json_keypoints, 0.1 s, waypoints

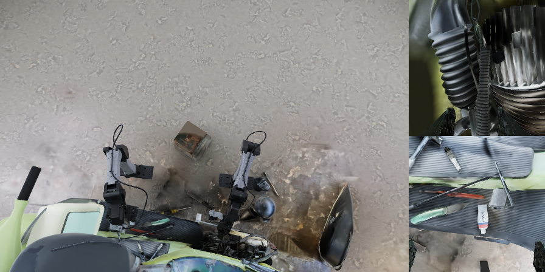R 272 -256 304, 47 -1 -88, 0 -100 2, 94. L 303 232 226, 85 -28 -44, -38 26 -89, 35. Camera 176 134 1820, -24 -3 -97, -11 99 0
{"right": {"points": [215.8, -254.2, 409.4, 272.1, -198.9, 302.6, 272.2, -312.9, 304.4]}, "left": {"points": [201.1, 266.5, 279.2, 292.6, 239.6, 201.2, 313.6, 225.3, 250.4]}}

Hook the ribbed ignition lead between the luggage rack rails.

{"right": {"points": [215.7, -254.3, 409.5, 272.1, -198.9, 302.7, 272.1, -312.9, 304.5]}, "left": {"points": [215.8, 266.3, 276.6, 307.5, 239.8, 199.1, 328.2, 226.3, 246.9]}}
